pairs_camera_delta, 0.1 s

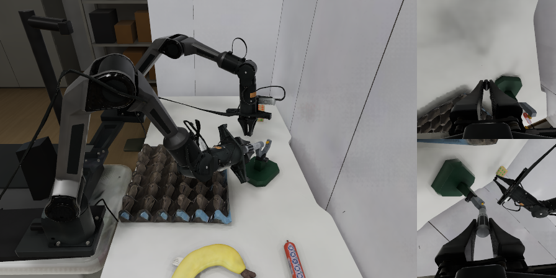R 112 29 763, 64 -14 76, -37 -92 14, 24. L 147 -26 970, 7 90 42, 87 15 -47, 11. Camera 598, 0 -83 -56

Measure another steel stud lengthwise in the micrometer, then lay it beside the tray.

R: position x=+0 y=+0 z=+0 grip=-6 | L: position x=-14 y=+14 z=+45 rotation rx=+7.1 ry=-5.3 rz=+1.5 grip=-11
